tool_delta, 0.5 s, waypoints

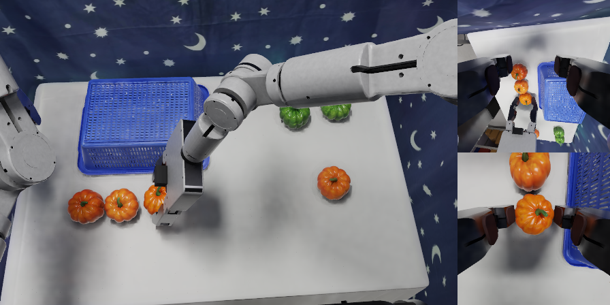R -170 981 304, -36 93 -2, -4 1 100, 79. L -446 822 385, 6 99 -13, 7 12 99, 101. Camera 1018, 0 92 40, 100 0 0

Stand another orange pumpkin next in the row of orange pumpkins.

R499500503500500500499 L499500502500500499501
